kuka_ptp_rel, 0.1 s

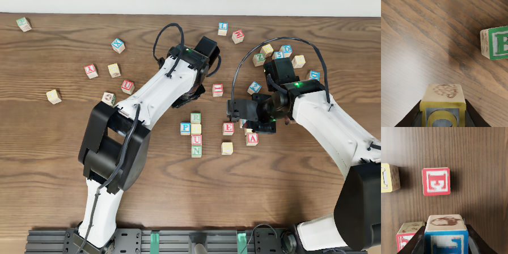R joints 11 98 65 -46 -17 -77, 325 -139 80, 11 30 -95, 99 -3 10, 30. L joints -31 127 104 -64 -12 -60, 400 52 69, 16 15 -98, 50 -86 -5, 30. Camera 62 34 787, 32 -2 -95, 0 -100 2

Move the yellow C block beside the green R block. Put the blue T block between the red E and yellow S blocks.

R: PTP_REL {A1 0.11, A2 0.44, A3 0.04, A4 -0.02, A5 0.19, A6 0.02}
R: GRIP(13.6)
L: PTP_REL {A1 0.02, A2 -0.01, A3 -0.03, A4 -0.07, A5 -0.01, A6 -2.90}
L: GRIP(14.2)
